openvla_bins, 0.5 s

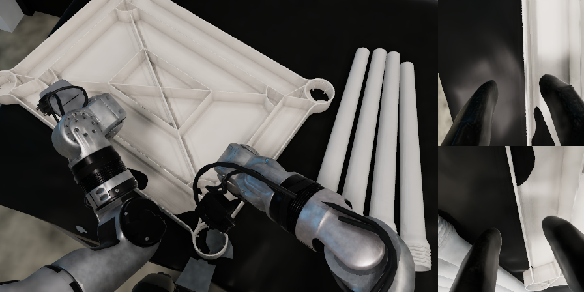R 54 65 676, 17 22 96, -78 -57 26, 36. L -240 -3 703, -46 23 86, 58 -65 49, 35. Camera 714, 0 -42 -91

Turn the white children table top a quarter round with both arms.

136 121 136 128 124 122 129 133 133 129 122 129 125 129
